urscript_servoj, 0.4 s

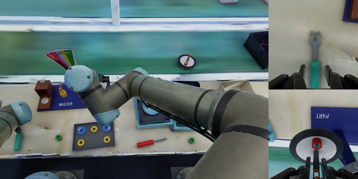R joints 129 -78 115 -156 -110 31, 441 144 181, 56 4 -83, -7 100 0, 24. L joints 113 -98 142 -134 -90 -167, 242 525 53, 0 0 -100, 19 -98 0, 43. Camera 4 1 799, 53 -5 -85, -3 -100 4
servoj([2.2596, -1.3691, 2.0072, -2.7208, -1.9187, 0.5445]) # right
rq_move(186) # right
servoj([1.9757, -1.7171, 2.4728, -2.3314, -1.5701, -2.9148]) # left
rq_move(131) # left

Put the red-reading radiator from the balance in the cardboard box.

servoj([2.2588, -1.3679, 2.0062, -2.7151, -1.9163, 0.5450]) # right
rq_move(255) # right
rq_move(133) # left
